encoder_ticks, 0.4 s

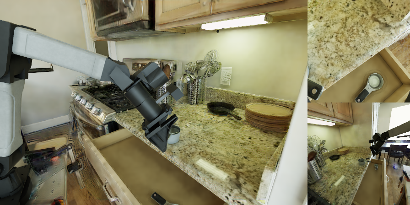R joints -19 107 85 -32 7 2, 425 -163 86, 52 -30 -80, -41 -91 8, 50. Camera 222 -498 361, 45 83 -33, 87 -48 -3
1836,3268,3020,1683,2126,2070,50

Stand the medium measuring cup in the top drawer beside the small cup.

1796,3344,3247,1454,1802,1628,49
